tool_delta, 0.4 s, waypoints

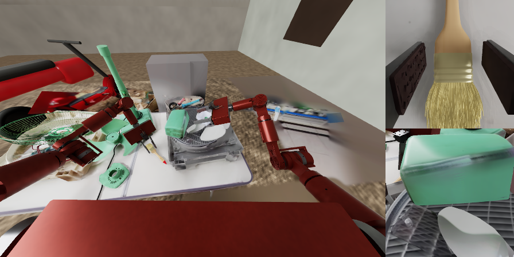R 30 387 466, -88 44 16, 18 0 98, 94. L -260 588 383, 37 87 -34, -67 -1 -75, 44. Base. Head 0 46. Camera 609, 0 72 69, 100 0 0

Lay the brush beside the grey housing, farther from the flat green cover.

R500500500500500500500 L500500500500500500456 B500500500
